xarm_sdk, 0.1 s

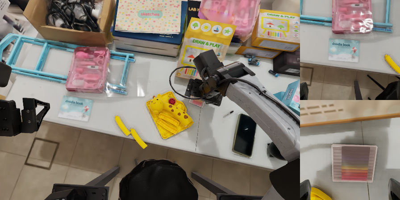R 407 -135 57, 12 -4 -99, -28 -96 0, 85. L 271 357 313, 48 1 -88, 0 -100 -2, 98. Camera 198 62 659, 28 1 -96, 6 -100 1
right.set_servo_cartesian([406.8, -134.7, 56.8, 179.8, -7.4, -16.1])
right.set_gripper_position(740)
left.set_servo_cartesian([270.6, 356.7, 312.6, -179.0, -28.9, -0.4])
left.set_gripper_position(850)

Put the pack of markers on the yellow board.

right.set_servo_cartesian([403.7, -138.9, 51.6, 179.9, -7.3, -18.2])
right.set_gripper_position(736)
left.set_servo_cartesian([270.6, 356.6, 312.7, -179.0, -28.9, -0.4])
